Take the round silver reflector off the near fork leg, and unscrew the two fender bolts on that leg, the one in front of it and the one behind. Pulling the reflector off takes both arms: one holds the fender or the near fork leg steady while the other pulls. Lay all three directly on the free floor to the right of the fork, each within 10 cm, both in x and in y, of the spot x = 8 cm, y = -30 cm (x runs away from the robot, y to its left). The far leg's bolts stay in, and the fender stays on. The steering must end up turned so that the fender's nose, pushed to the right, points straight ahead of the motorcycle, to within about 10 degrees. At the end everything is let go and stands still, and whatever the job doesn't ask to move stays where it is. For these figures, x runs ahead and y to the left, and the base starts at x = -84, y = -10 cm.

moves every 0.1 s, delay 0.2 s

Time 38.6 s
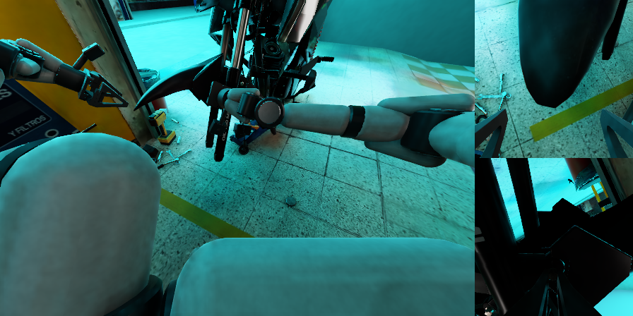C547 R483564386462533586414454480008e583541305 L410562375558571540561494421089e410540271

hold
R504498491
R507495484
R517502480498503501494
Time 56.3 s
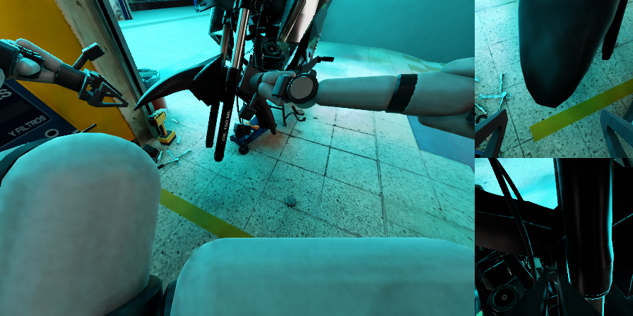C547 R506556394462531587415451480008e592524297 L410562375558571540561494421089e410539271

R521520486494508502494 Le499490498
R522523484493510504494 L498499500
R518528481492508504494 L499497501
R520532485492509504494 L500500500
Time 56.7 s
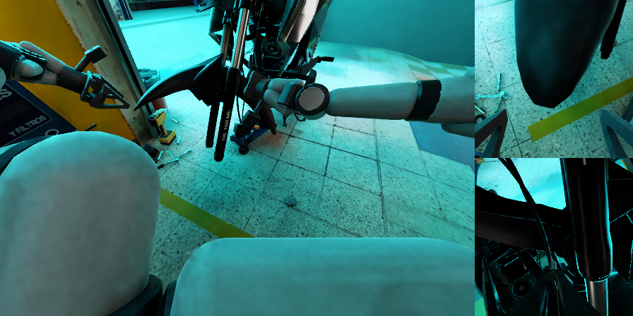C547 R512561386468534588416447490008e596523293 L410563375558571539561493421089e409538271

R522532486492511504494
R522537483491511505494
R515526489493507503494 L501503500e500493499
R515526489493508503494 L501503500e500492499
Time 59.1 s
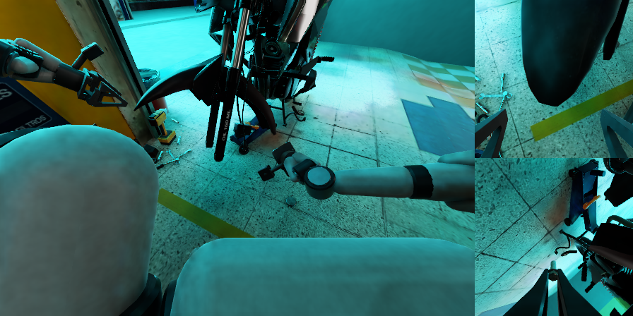C547 R544619360503569573449439560008e606547283 L409562376558571541562494422089e410533271

R518530496495506502494 L506514505497503498500
R523539495494507502494 L508516507497503497500e507505514
R516532492494505502494 L507512504498503498500e505500509
R514530492495505502494 L506510505499503499500
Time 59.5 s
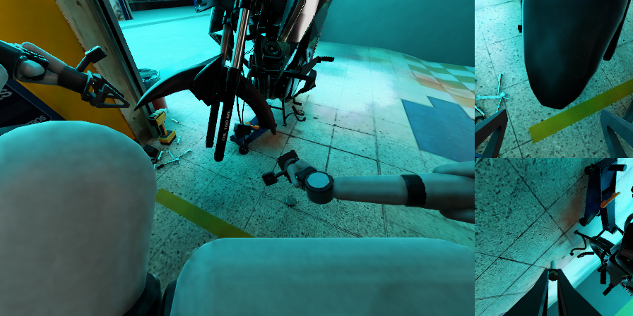C547 R551628359506572569455440566008e607552282 L410566378561570537560490420089e411535274

R517532495495506503494 L509511507499503500500
R522539494494507503494 L512517508498503499500
R514531491494505502494 L511516504497502498500
R514529491495505502494 L510514503
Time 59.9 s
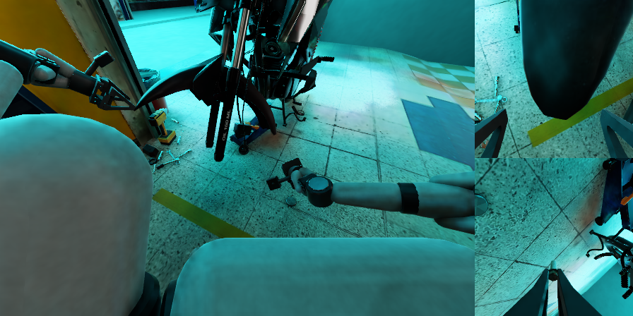C547 R557639359508575565462442572008e607557280 L412570380562570535558490419089e413536277

R516532494495506503494 L510512504
R521539494494507503494 L511514505
R512531490494504502494 L509513503e502499503
R509528492495504502494 L508511502e502498502
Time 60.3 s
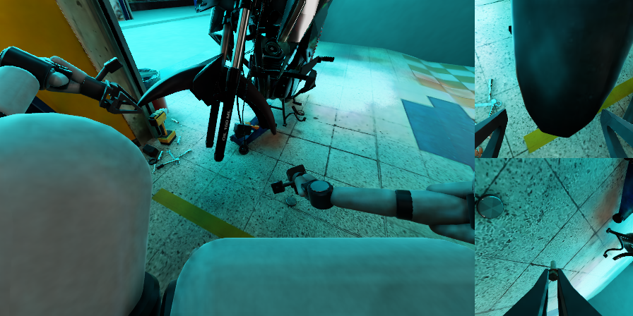C547 R564649357511579561469445577008e607562278 L415573382563570534557488419089e414538279

R510531494495505504494 L506507503
R518538494494507504494 L505505504
R511530490494505502494 L504505503
R509529491495505502494 L505506502
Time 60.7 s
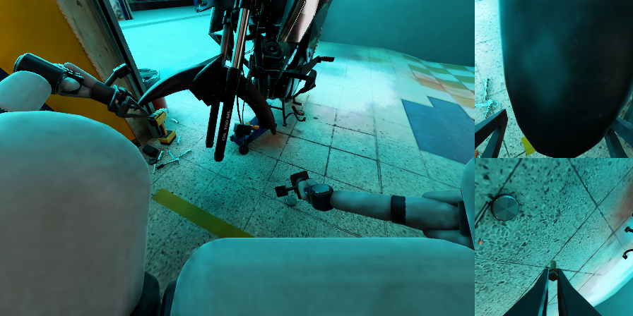C547 R570659357512582556475448582008e606567277 L417577383563571533557487419089e415538280

R510531495495505504494 L505506502
R517538493494507504494 L504506501
R511529490495505503494 L504506501
R506529492496504503494 L503506500
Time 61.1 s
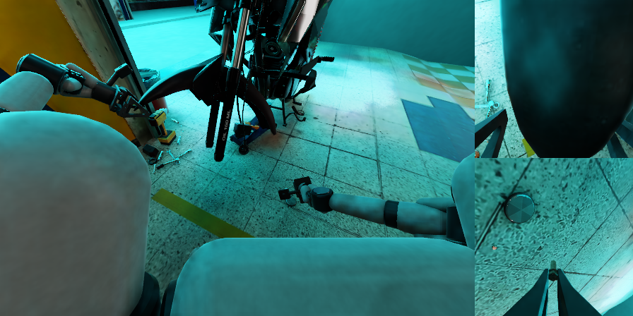C547 R576670356513585551482452586008e604572276 L418577383563570533557488419089e415538280

R508532495496505504494 L503506500
R515538493495507503494 L502505500
R507528490495504503494 L502505499
R503528491496504503494 L502505499e501496501
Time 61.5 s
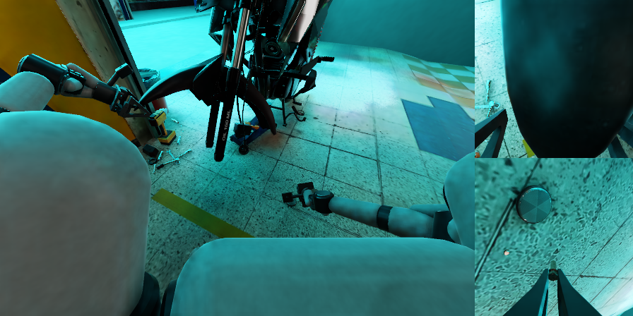C547 R582680355514587546489455588008e601577275 L418577384563570534557488419089e415538281

R505530495496504503494 L502504500e501496501
R508531495496505503494
R504528492496503503494 L498496502
R499518495498502502494
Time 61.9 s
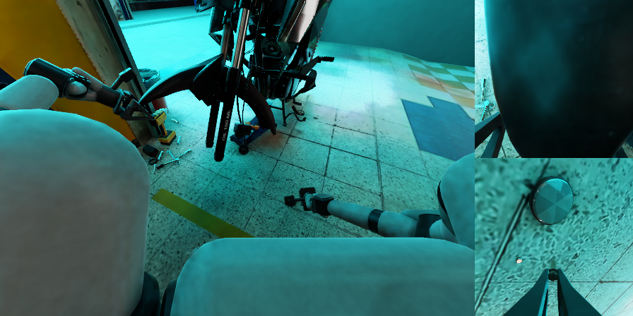C547 R586690353514590541495459591008e597582276 L420579383563571532557487419089e415538281

R498515497
R498515497 L500502499
R498515496 L500502499
R497514496 L501503499
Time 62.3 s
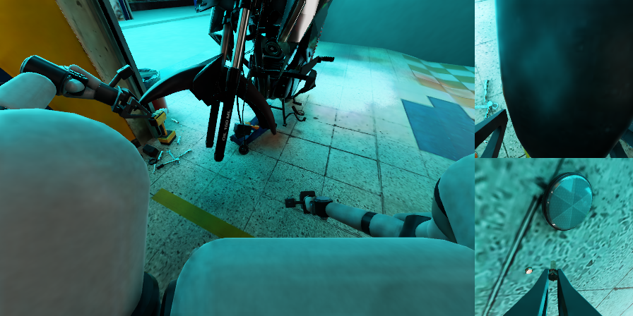C547 R587695353513590541497460591008e593585277 L419578384563570533557487419089e415537281

R497512497 L501502500
R498511497 L501502500
R498512496
R498512496
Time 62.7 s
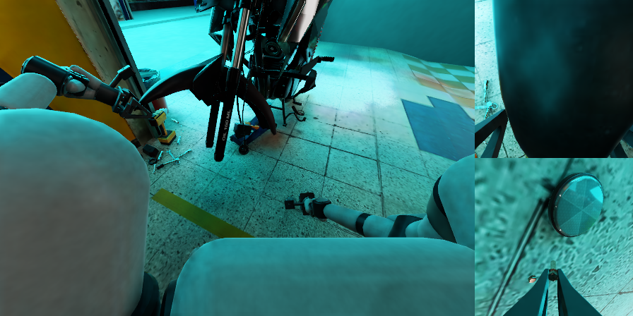C547 R587699353513591540497460591008e590588278 L420578384563570533557487419089e415537281

R497508496
R496505497
R498504497
R498504497
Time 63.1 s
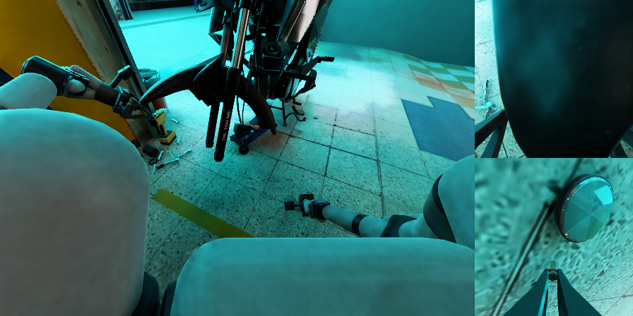C547 R587701353513591540497460592008e589589278 L420578384563570533557487419089e415537281

R498504497
R498504497
R499503497
R499503498
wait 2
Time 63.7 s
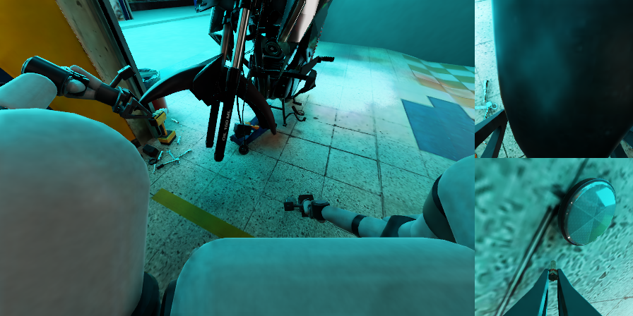C547 R586701352513591540497460592008e588589278 L420578384563570533557487419089e415537280

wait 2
R503500502500500500514 L501499496
R506498504500500500514 L503498492499500501500
R505498504500500500511 L501498490
R503500502 L499500489498498502500
R503496501 L499502490498498501500
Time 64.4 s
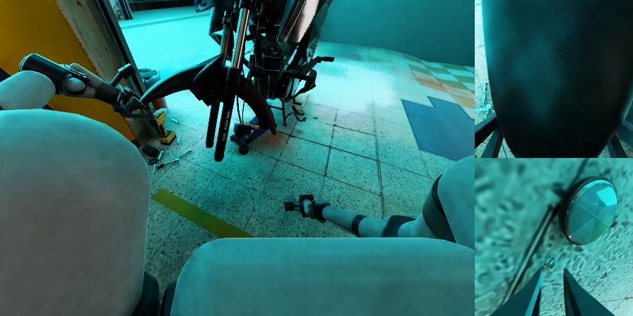C547 R586701352512591540497460592020e589589278 L421576382563570533556488418089e414536279

R503491501 L500501490
R501481502 L500501491498498501500
R507474500 L501500490
R509468500 L501499490
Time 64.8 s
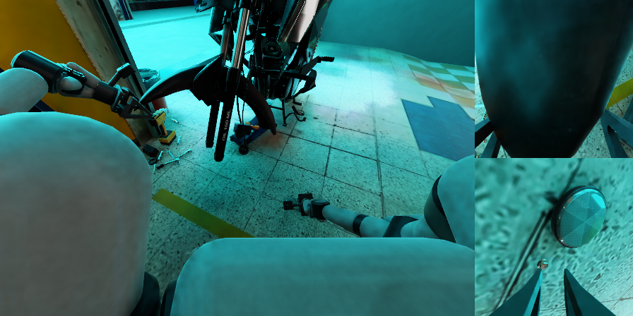C547 R584698353511591540497460591020e592587277 L422576379561572534558488420090e412533275

R509466500 L501499492499499501500
R508466499 L503498491
R507467498 L503498490498500500500
R507471499 L504497490497500500500
